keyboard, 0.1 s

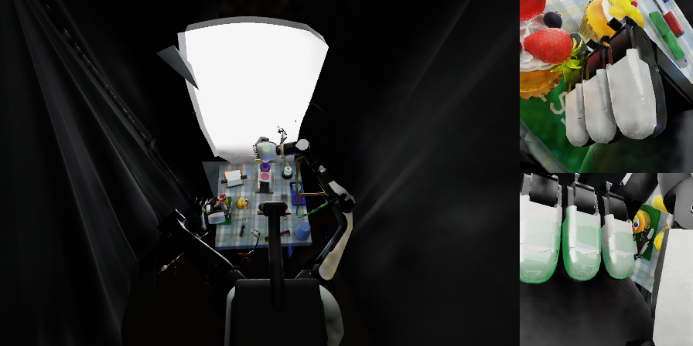R 25 940 777, -11 87 48, 97 0 22, 0, tips 50 89 64, 57 73 72, 27 85 -5, 45 78 -12, 57 80 -32. L -210 1218 605, 15 65 75, 98 1 -21, 80, tips 32 -127 75, 38 -22 85, 18 -76 6, 34 -76 -8, 49 -75 -21. Camera 1256, 0 84 55, 100 0 0

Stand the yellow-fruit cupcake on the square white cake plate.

L> a1 r10 s4 z6
